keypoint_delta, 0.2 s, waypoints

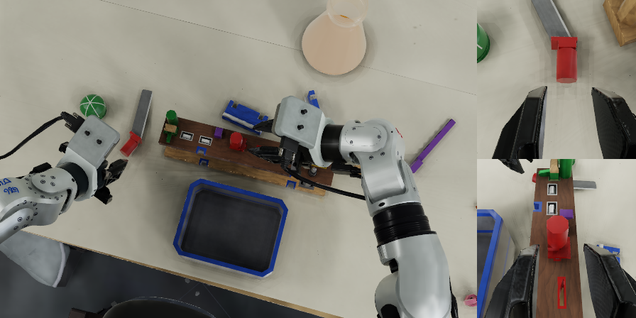R 27 799 238, -85 49 20, 24 2 97, 28. L -184 875 232, 37 79 48, 81 -3 -58, 28. Camera 918, 0 97 25, 100 0 0

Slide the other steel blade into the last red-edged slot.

R499499499500501498502501506 L502506502501499500494498505
